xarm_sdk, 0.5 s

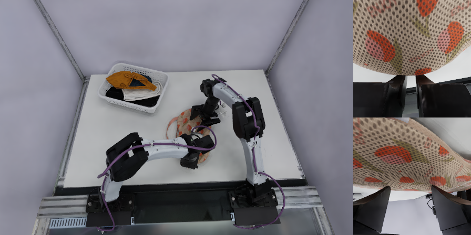R 362 -88 48, -23 27 -93, -92 -37 12, 75. L 152 -39 18, 23 -8 -97, -31 -95 0, 11. Camera -163 19 953, 53 -1 -85, -3 -100 -1
right.set_servo_cartesian([361.9, -87.9, 48.2, 172.5, 19.6, -70.5])
right.set_gripper_position(736)
left.set_servo_cartesian([152.1, -39.0, 18.0, 179.9, -13.9, -17.8])
left.set_gripper_position(108)

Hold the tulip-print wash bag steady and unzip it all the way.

right.set_servo_cartesian([356.8, -100.7, 21.7, 169.3, 15.3, -71.2])
right.set_gripper_position(739)
left.set_servo_cartesian([147.0, -54.1, 15.8, 179.1, -16.2, -5.5])
left.set_gripper_position(0)
